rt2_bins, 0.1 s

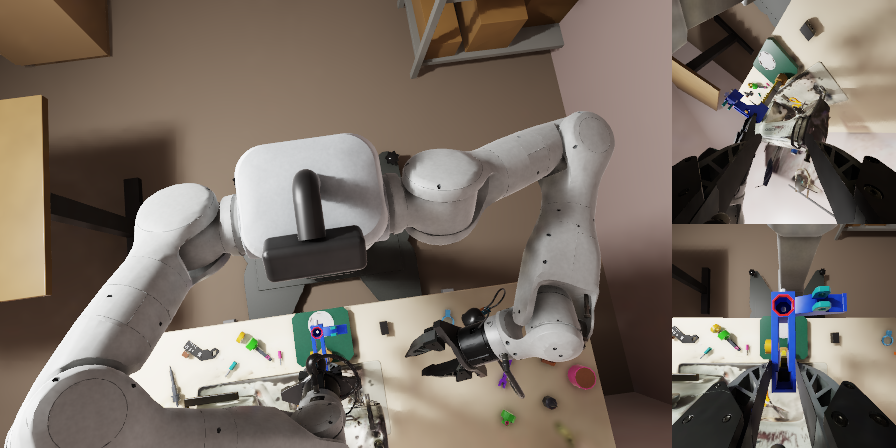R 271 -35 199, -25 0 -97, 0 100 0, 26. L 281 155 262, 25 -76 -60, 73 56 -40, 60. Camera 113 18 1047, -16 2 -99, 14 99 0

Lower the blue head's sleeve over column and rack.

0 128 128 121 128 128 128 255 128 128 128 128 128 128 70
